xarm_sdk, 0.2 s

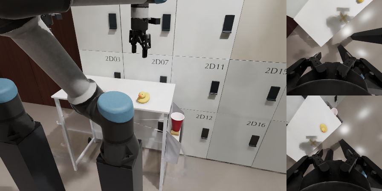R 321 -243 349, -2 3 -100, -67 -74 -1, 85. L 332 246 356, -2 0 -100, -66 -75 2, 85. Camera -460 -460 576, 85 22 -48, 24 -97 -1
right.set_servo_cartesian([321.2, -243.5, 349.2, -179.5, 1.9, -42.4])
right.set_gripper_position(849)
left.set_servo_cartesian([332.5, 245.7, 356.0, 179.1, 0.6, -41.5])
left.set_gripper_position(850)

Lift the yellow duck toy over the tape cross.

right.set_servo_cartesian([331.2, -239.0, 330.1, -179.5, 1.6, -42.1])
